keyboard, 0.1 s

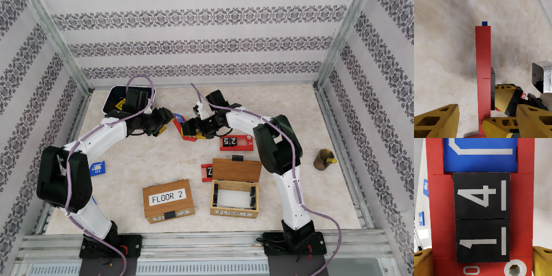R -92 815 564, -79 62 0, 57 74 35, 70. L -172 749 576, 49 72 49, 67 -67 32, 44. Camera 893, -2 83 56, 100 3 0

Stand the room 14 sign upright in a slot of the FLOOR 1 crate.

R> x11
